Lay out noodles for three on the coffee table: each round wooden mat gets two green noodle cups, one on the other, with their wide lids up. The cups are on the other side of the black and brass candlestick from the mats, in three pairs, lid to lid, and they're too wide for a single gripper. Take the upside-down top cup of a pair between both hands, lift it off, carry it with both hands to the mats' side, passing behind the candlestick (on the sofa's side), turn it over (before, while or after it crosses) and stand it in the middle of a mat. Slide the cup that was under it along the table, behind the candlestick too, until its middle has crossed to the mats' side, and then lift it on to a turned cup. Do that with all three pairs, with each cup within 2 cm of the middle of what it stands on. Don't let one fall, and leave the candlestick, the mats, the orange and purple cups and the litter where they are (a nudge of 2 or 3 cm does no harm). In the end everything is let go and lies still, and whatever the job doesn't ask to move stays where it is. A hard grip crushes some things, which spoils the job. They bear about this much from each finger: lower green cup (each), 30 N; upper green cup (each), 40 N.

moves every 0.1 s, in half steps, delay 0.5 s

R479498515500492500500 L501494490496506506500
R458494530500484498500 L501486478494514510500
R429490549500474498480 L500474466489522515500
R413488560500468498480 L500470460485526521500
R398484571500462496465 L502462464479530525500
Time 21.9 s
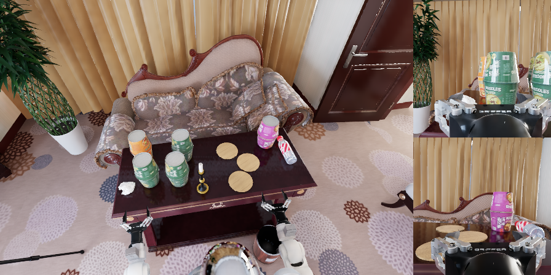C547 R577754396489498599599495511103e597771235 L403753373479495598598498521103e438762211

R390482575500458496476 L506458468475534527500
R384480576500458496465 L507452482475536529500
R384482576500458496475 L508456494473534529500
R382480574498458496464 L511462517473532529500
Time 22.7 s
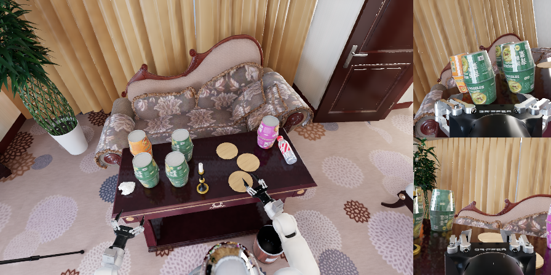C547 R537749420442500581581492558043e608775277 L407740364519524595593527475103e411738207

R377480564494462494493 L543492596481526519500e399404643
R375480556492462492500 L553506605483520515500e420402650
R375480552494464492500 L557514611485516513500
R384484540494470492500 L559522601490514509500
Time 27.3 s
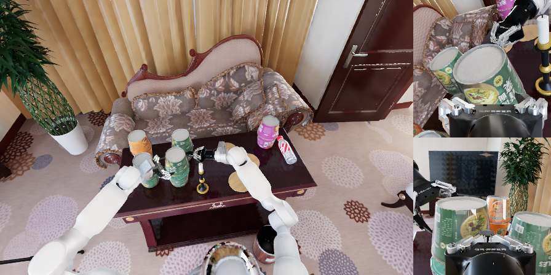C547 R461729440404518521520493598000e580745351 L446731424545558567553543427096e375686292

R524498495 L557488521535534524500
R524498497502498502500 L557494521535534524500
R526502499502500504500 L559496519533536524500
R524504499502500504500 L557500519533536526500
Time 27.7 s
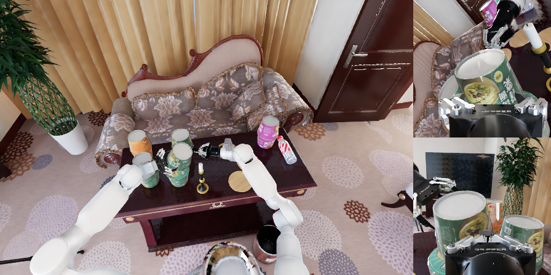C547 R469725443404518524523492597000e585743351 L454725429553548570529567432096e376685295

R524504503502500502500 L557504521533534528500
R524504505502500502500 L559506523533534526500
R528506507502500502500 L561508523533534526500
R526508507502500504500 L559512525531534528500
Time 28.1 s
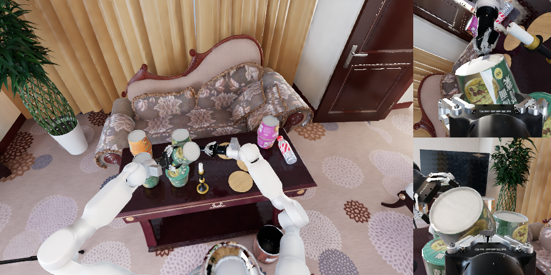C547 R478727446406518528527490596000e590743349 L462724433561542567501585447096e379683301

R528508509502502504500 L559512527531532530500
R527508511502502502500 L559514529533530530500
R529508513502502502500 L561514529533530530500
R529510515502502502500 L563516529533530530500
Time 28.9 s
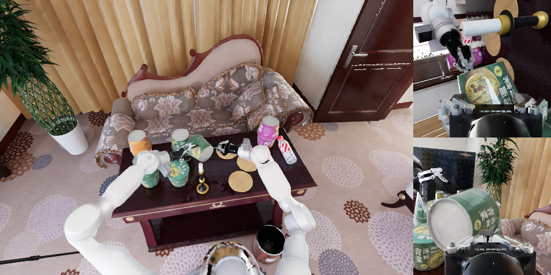C547 R497733458409517539537488592000e596744346 L483730444572542554447585505096e392681322

R533516524500504502500 L564512543537526530500
R533518526502504502500 L568516543537526528500
R535518528502504502500 L570518546537526528500
R535522530500506502500 L570518546537526528500
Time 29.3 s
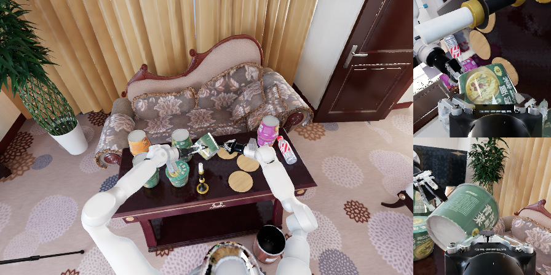C547 R507737464412516544542488590000e597743345 L492735450573547550434569531096e401680332

R533524530500506502500 L570520548537526528500
R530526532500506500500 L570524548537526530500
R528532533500508500500 L572530550537526530500
R526534535502508502500e475504511 L572534550537526530500
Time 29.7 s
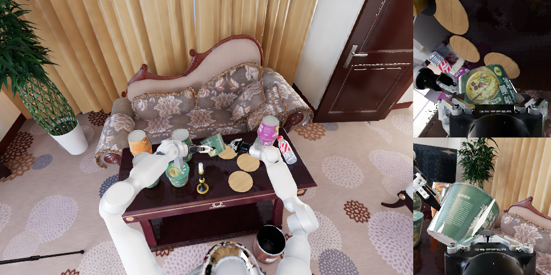C547 R517741472415516550549487587000e598743346 L501741459570551550429541557096e415679341

R520540531502508502500 L566540545535524528500
R515540527500506502500 L564542539531522526500
R503544518500504502500 L555546529521516521500
R493546512500502502500 L547548518515512517500
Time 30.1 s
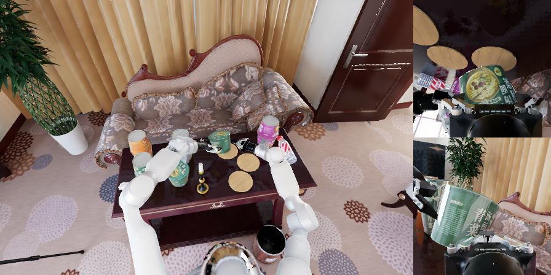C547 R529747480420516557556487582000e597742347 L511747470567553552435508576096e431683350

R480536501 L536538506508508508500
R472530493 L530530496
R466512490502494502500 L526510491
R468502490500494502500 L529500489
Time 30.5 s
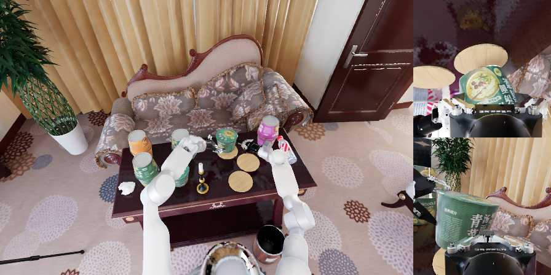C547 R538757487425517564562487577000e594742348 L519757479563555555446480582096e446690355

R468496490500494502500 L528492491
R468494490502494502500 L528492491
R468494490502494502500 L528492491
R468492492502494502500 L528492491
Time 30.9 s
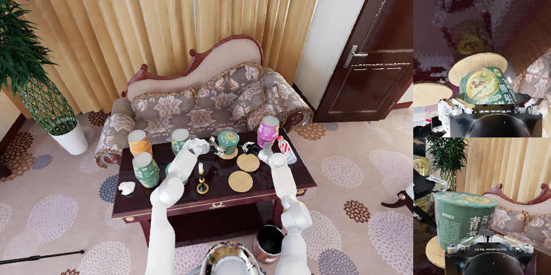C547 R539764488426517565564487576000e592743349 L520764481561557555449475582096e452696356

R468492492502494502500 L528492491
R468494490502494502500 L528492491
R468492490502494502500 L528492491
R468492492502494502500 L528492491
R468492490500494502500 L528492491
R468492490500494502500 L528492491
R468498490502494500500 L528498491
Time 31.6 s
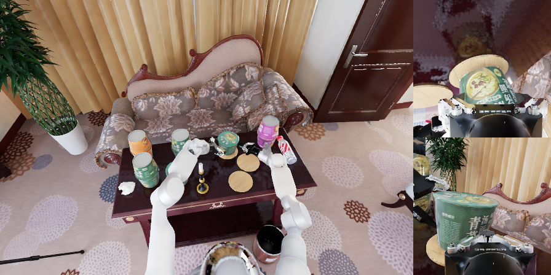C547 R539764488426516565564487576000e591743348 L520764481561557555449475582096e452697356

R470506491502494500500 L528506491
R480506495502494502500 L518506491
R490502498502494502500 L510502493
R498498502 L502496494500504498507
R506498504 L496498496500502500507
R518496509 L482494491498502502506
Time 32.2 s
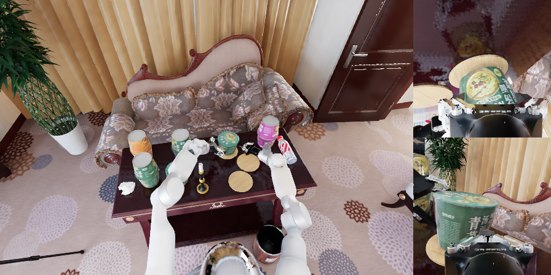C547 R539765488426517565564487576000e591743349 L520765481561557556449474582096e452697356

R531498512498502500500 L469490484496502506500
R529496511496506494500 L459468476496500508500
R520494507497506490500 L460452468496500508500e433438483
R514488499501504490500 L452432450496498508500e413418470
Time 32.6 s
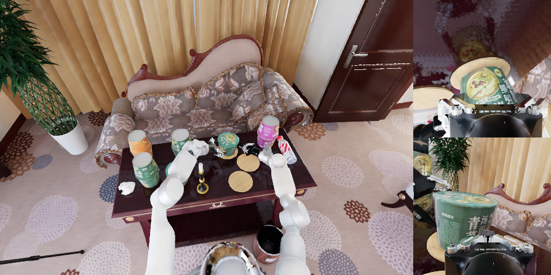C547 R539765488424516563562486577000e589741351 L519766480562557554450475583101e450697356

R516494495499504490500 L449416437494496506500
R515498489498504492500 L442410423494498508500
R509496486500502492500 L434414417496496510500
R503500484502500494500 L420430416496494510500
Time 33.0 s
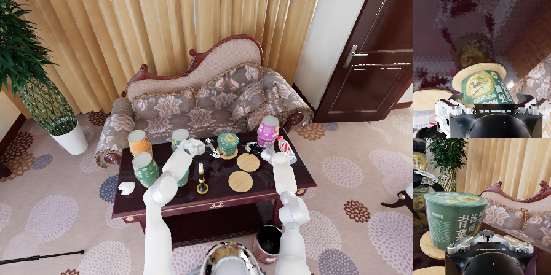C547 R545764491427520565564486576000e590738351 L510761476559562553451475584102e441688353

R501500484502500496500 L418436416496492508500
R501504480 L408456415496490506500
R501504480500500496500 L404468411496490504500
R499502480 L403488403496490502500
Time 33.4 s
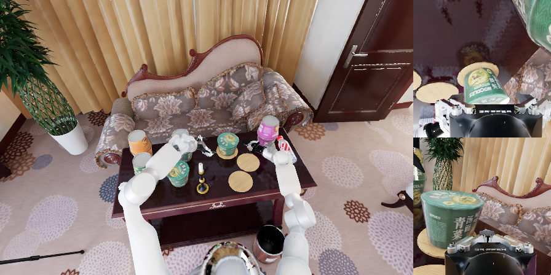C547 R548763489430524567565482574000e596740348 L496745464553567553448476582102e424671343

R495502478502498498500 L407496399496488502500
R493504476 L411508393496488502500
R495504476502498500500 L417514392496488502500
R493504476504496500500 L419528390496486504500e437506389
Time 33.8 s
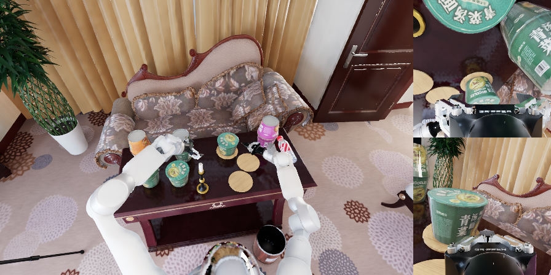C547 R549764486431526567564480574000e600743344 L476734448546570555443477578102e407659326

R493504474 L423536390498484504500e445514389
R491506472502498500500 L427556398498482504500
R488504469502496500500 L429574406498480504500
R484504469502494500500 L449590439500482506500
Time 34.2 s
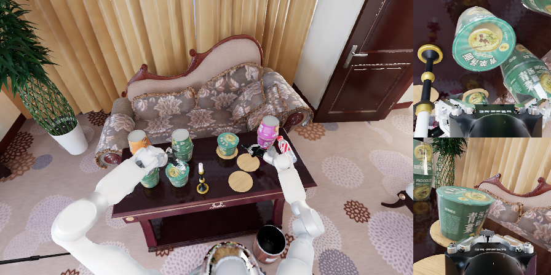C547 R548764482430526567563478574000e604745340 L456735428539572557435478573102e392658306

R481504471502496502500 L471594473504484506500e490520494
R483502475504496502500 L494582500504490504500e506498530
R485504479 L507570510502494504500
R493500490 L509532512
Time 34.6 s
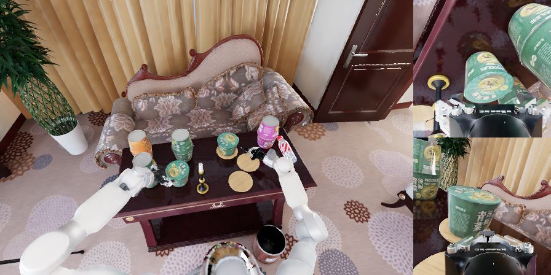C547 R546765476429525565561476576000e607748336 L437748408527574562425476561102e381663288

R498500496 L506508506
L502494506
L502496504
L502496502
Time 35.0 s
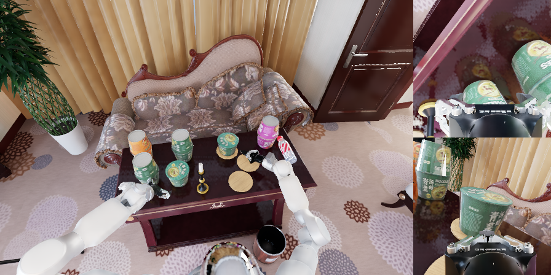C547 R543766471427524564559475577000e609750333 L434762407520573565421473555102e379667286

L502496502
L502496502
hold
hold
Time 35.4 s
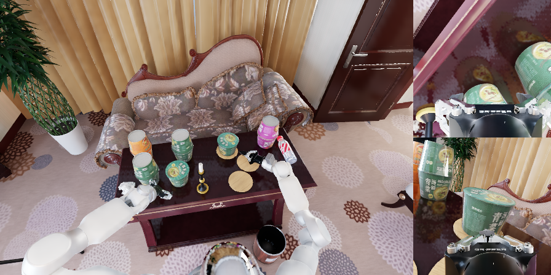C547 R543766471427524564559476577000e609750332 L435763408519573565421472555102e380667292

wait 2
R494500496 L513510521504500502500
R490502494 L524520539508500504500
R485502489500498500500 L530528548506500506500
R485502489 L529526552506500504500
R483502489500498500500 L532512548
R481504489 L528508537502502502500
R477504489500498500500 L536500538502508500500
R473504487500496502500 L542502538502514498500
R463504482502496502500 L556502539502522496500
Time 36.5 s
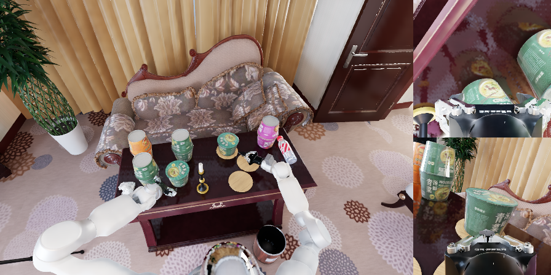C547 R540766469426523564559475577000e609751331 L441766417517570569422467553102e384666301

R453504480502494502500 L564502541504530496500
R445502479502492502500 L568502545504534498500
R447502481502494502500 L564502547504534498500
R447502483502494502500 L563500559504532496500
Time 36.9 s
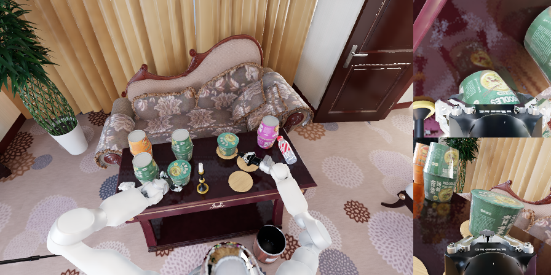C547 R537766468426523563558475577000e609752330 L449767425522569569425466557102e390666311

R445504483502494502500 L561502571504528496500
R453500488502494502500 L564500575504520498500
R458502490 L568500574504514498500
R468502492 L571498556502508498500
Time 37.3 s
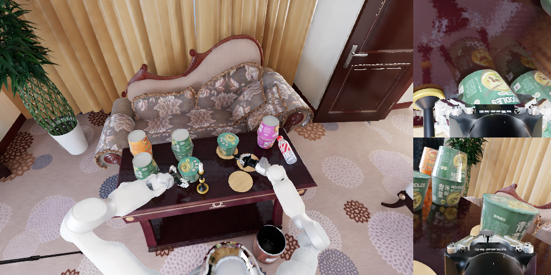C547 R529766464423520561556475579000e608754330 L464767432540566563440466573102e396667321

R472500493500496500500 L568500543500504498500
R480502495 L555500527
R484502497 L541502518500502500500
R490500498 L516502509
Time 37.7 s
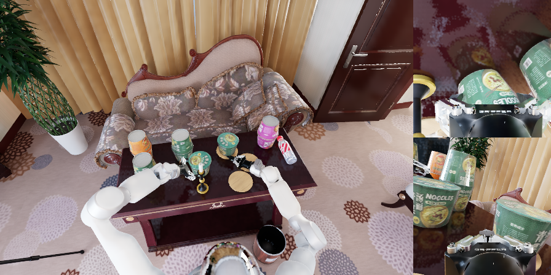C547 R519766462421518559554475580000e605756330 L481767447552564557452466581102e408672334

R494500500 L504502504
R494500500 L496504502
R496500500 L496504502
R496500500 L496504500
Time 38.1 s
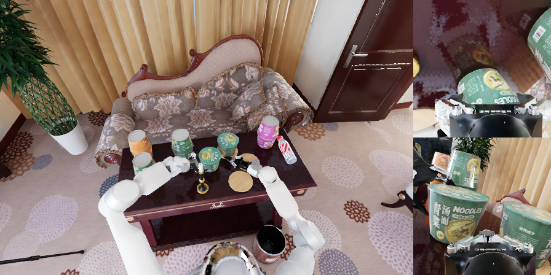C547 R517767461420518558553475581000e604757331 L491767452554563556454466582102e414674340

R496500500 L496504500
R496500500 L498504500
hold
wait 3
R488500495
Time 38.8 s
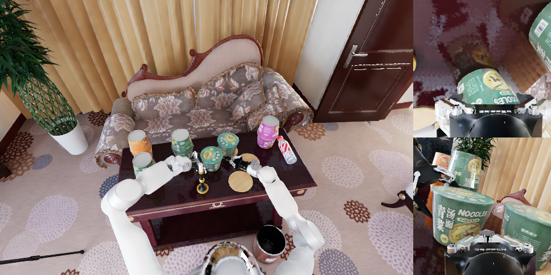C547 R516766461420518557553475581000e604757331 L492767452553563556454466582102e416674341

R476500491
R469500486 L508498500498500500491
R469502484 L516496501498500500491
R473500485 L524492501500502500493
R467500480 L530490502
R467478480 L532468500498502496500
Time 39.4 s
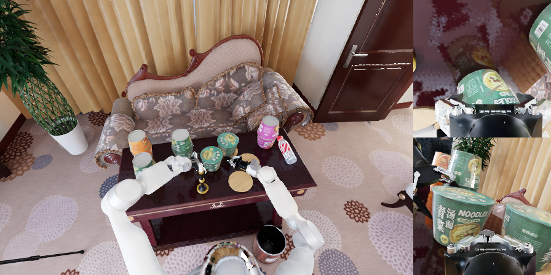C547 R514766461420518558553475581000e604757331 L491767452553563556454466582102e416674341

R467454480500494502500 L532444500496504494500
R475420487504492504500 L538408506498504492500
R480396495506490506500 L541386514502504490500
R482380503508490508500 L543370522507506486500
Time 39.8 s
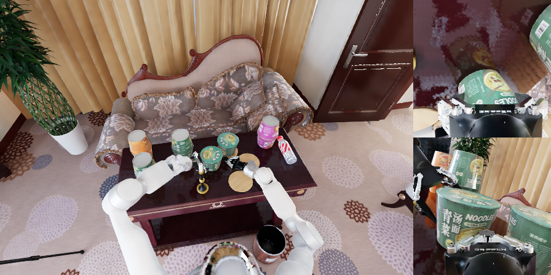C547 R512766460422519560555474580000e603757331 L492768453552565556453467582096e417673341

R480372509508490508500 L539362528509506482500
R500384530508492508500 L562372547511508481500
R522398547508494508500 L583386564513508481500
R547434564504500508500 L608418578513508481500
